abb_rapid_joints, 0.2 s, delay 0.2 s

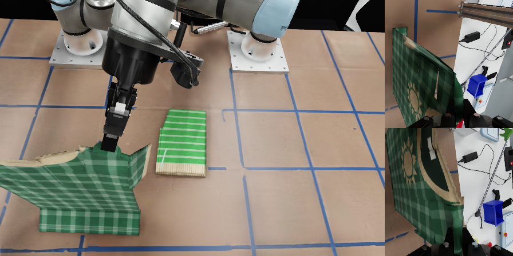R joints 79 -87 88 -126 -83 268, 674 -338 433, 57 1 -82, 81 -13 57, 12. L joints -115 -113 -68 -48 89 -118, 672 -97 433, 58 -30 -76, 81 13 57, 11. Camera 860 6 810, -50 7 -86, 3 100 7
T_ROB_R: MoveAbsJ [79.1,-87.0,87.9,-126.2,-83.4,268.3], vmax, fine, tool0;
T_ROB_R: g_MoveTo 11.6;
T_ROB_L: MoveAbsJ [-115.5,-112.6,-67.9,-48.3,88.8,-117.8], vmax, fine, tool0;
T_ROB_L: g_MoveTo 11.4;

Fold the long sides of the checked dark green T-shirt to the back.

T_ROB_R: MoveAbsJ [78.4,-90.6,95.0,-129.5,-83.0,267.8], vmax, fine, tool0;
T_ROB_R: g_MoveTo 0.0;
T_ROB_L: MoveAbsJ [-116.6,-109.5,-75.3,-43.9,89.6,-118.6], vmax, fine, tool0;
T_ROB_L: g_MoveTo 0.0;
